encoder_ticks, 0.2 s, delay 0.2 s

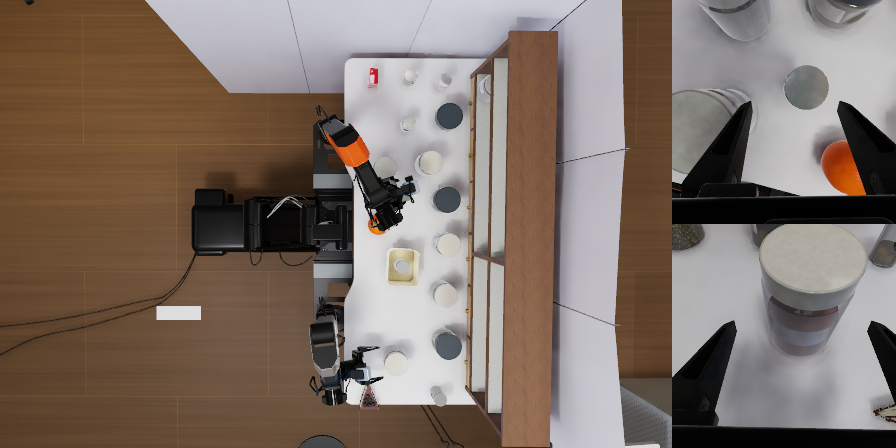R joints -82 86 -29 29 67 -87, 174 -452 93, 92 11 -38, 13 -99 2, 94. L joints -60 107 -99 74 32 -76, 228 115 144, 50 16 -85, 31 -95 1, 66. Camera 10 55 2001, 1 -3 -100, 100 2 1
1118,3031,1721,2379,2806,1060,94,1365,3268,924,2890,2412,1180,66

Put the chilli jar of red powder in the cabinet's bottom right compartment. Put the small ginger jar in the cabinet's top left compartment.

1110,3104,1690,2434,2811,957,94,1358,3312,866,2928,2399,1140,66
